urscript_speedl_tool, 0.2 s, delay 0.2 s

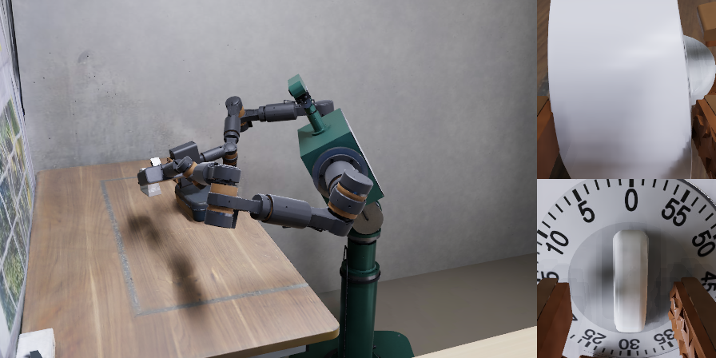R -369 643 1796, -83 19 -52, 15 98 11, 27. L -381 634 1742, -50 43 75, 83 -1 55, 35. Base. Camera 807, 0 34 94, 100 0 0

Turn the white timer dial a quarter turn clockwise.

speedl(in_tool([0.054, -0.008, -0.120, 0.01, -0.04, -0.04]), a=5) # right
rq_move(162) # right
speedl(in_tool([0.000, 0.000, 0.000, 0.00, 0.00, 0.00]), a=5) # left
rq_move(191) # left
set_base([0.000, 0.000, 0.00])
